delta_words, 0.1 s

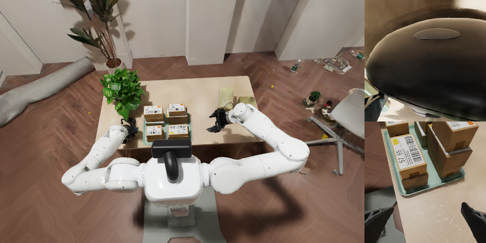R 156 1058 584, -62 76 19, 28 -2 96, 81. L -383 1219 640, 5 81 59, -100 1 6, 81. Camera 1256, -1 87 49, 100 2 0

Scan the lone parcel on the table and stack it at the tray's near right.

R right 0 open 1 L left 2 up 18 near 10 tipaway 0 open 1
